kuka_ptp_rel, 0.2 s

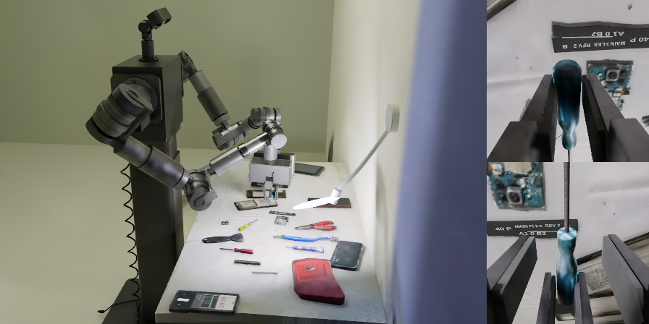R joints 136 -113 -96 -70 3 114 118, 438 -13 89, 1 26 -97, -99 11 2, 36. L joints -125 -107 147 -83 -27 108 -151, 445 24 86, -1 -14 -99, 99 -12 0, 12. Camera 511 -1777 869, -9 93 -34, 100 10 0

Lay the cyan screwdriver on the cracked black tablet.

R: PTP_REL {A1 -1.49, A2 3.02, A3 -2.71, A4 -6.45, A5 2.17, A6 4.42, A7 2.56}
R: GRIP(35.7)
L: PTP_REL {A1 0.14, A2 0.87, A3 -0.29, A4 -1.05, A5 -0.27, A6 0.40, A7 0.25}
L: GRIP(0.0)
